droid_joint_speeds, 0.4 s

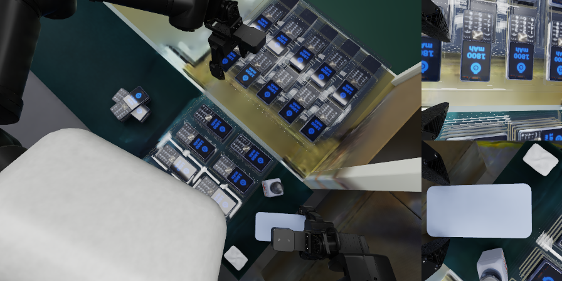R joints -73 -82 109 -130 22 15 62, 273 -309 92, 0 0 -100, 77 64 0, 80. L joints -83 43 -103 -85 34 33 -47, 503 166 105, 1 -33 -94, -100 -4 0, 92. Camera 183 -34 891, 13 12 -99, 69 -73 0

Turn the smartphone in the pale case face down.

[0.13, 0.23, 0.12, 0.27, 0.04, 0.05, -0.24, 0.58, 0.00, 0.00, 0.00, 0.00, 0.00, 0.00, 0.00, 0.00]
